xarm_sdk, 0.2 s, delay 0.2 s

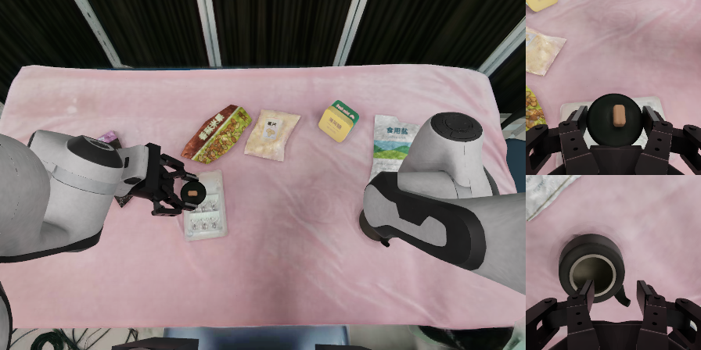R 359 -307 101, -17 -8 -98, -69 -70 18, 45. L 405 162 101, 5 -69 -73, -100 -7 1, 56. Camera 150 -8 862, 37 1 -93, 4 -100 1
right.set_servo_cartesian([358.8, -307.3, 100.6, 169.8, 3.6, -45.2])
right.set_gripper_position(449)
left.set_servo_cartesian([404.5, 161.9, 100.6, 179.4, -43.5, -85.3])
left.set_gripper_position(564)

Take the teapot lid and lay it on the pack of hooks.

right.set_servo_cartesian([358.2, -312.6, 93.5, 168.7, 1.0, -43.3])
right.set_gripper_position(452)
left.set_servo_cartesian([407.9, 178.8, 88.9, 179.8, -44.9, -87.1])
left.set_gripper_position(162)
